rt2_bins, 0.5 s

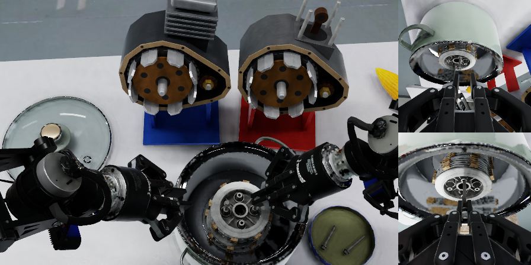R 364 -30 147, -6 61 -79, -100 -9 1, 10. L 343 104 194, 24 -56 -79, 92 39 0, 21. Camera 96 67 902, 46 1 -89, 3 -100 0

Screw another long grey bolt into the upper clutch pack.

0 127 126 118 128 127 100 255 128 128 128 128 128 128 191
